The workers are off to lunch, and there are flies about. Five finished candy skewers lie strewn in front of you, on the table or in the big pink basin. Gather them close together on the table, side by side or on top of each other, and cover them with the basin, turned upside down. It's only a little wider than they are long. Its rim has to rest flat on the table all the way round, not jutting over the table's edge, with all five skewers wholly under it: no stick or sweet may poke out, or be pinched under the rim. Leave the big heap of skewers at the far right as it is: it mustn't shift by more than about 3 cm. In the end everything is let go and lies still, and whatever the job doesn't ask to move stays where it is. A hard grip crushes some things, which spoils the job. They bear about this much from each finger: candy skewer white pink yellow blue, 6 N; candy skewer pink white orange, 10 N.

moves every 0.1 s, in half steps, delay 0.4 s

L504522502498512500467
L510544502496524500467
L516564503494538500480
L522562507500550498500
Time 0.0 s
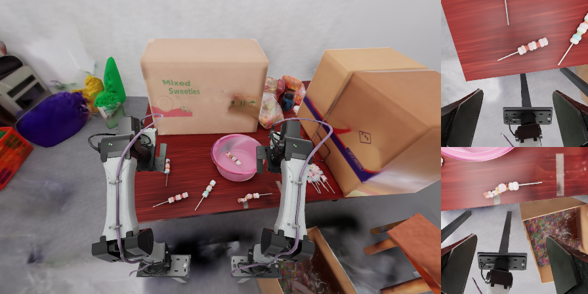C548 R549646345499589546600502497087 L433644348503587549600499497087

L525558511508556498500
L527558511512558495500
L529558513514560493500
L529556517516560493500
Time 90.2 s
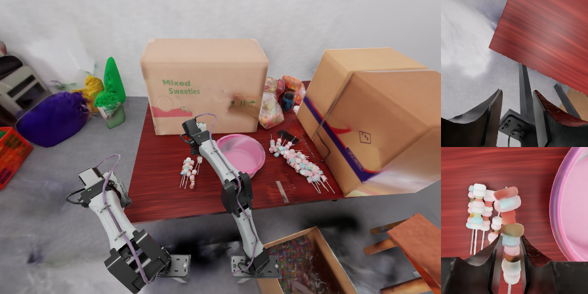C548 R474679395496579561600503502020 L397681324478591535583499555038

R489548517508508504500
R491546512506506502500
R489554517506504500500
R489566517504504498500
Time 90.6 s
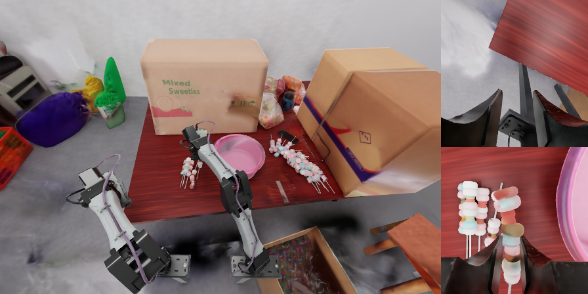C548 R474688395500580560600503497020 L397681324478591535583499555038

R491576514502504496500
R493570512
R492556510
R492540510506502500500
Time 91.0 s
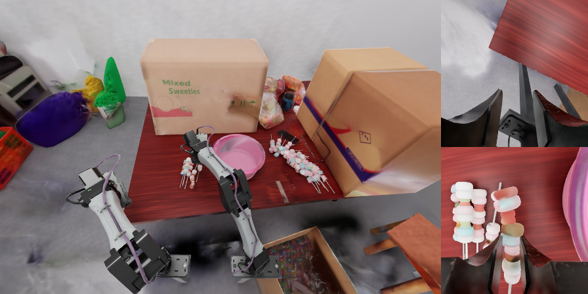C548 R473696395500581559600504495020 L397681324478591535583499555038

R493530512508502500500
R492528510508502500500
R494528508506502500500
R496524506506502498500
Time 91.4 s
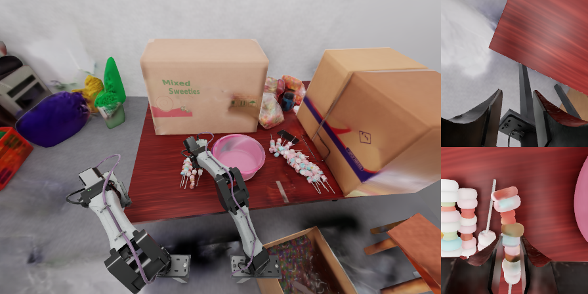C548 R473708395502583556600502494020 L397681324478591535583499555038

R496522506506500498500
R496522506506500498500
R496522504506500498500
R498520504506500498500
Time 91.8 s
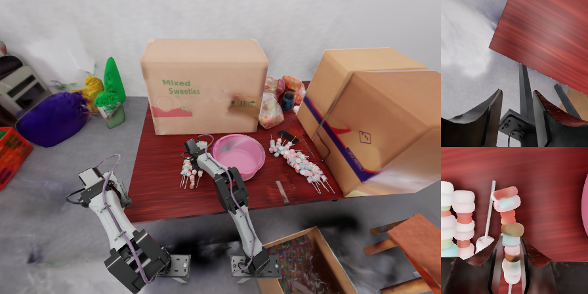C548 R473712396502582557600502493020 L397681324478591535583499555038

R498514504506500498500
R496508504506500498500
R496504504
R498504504
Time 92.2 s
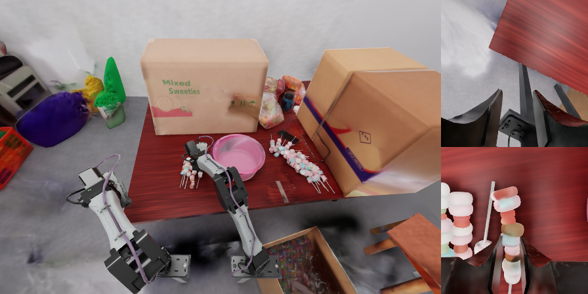C548 R473715396502582557600503493020 L397681324478591535583499555038

R498506502
R498504502
R498504500
hold
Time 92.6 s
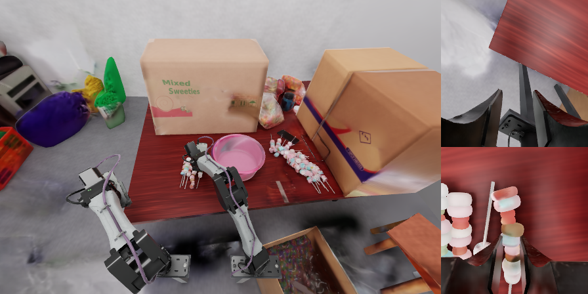C548 R473716397501581558600503493020 L397681324478591535583499555038

hold
hold
hold
R502500500498500500514
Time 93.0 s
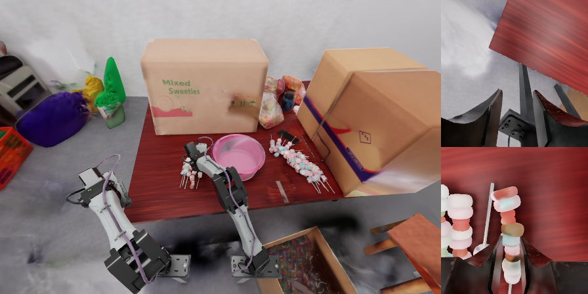C548 R472716397502580559600502493020 L397681324478591535583499555038

R502500500498500500508
hold
hold
hold
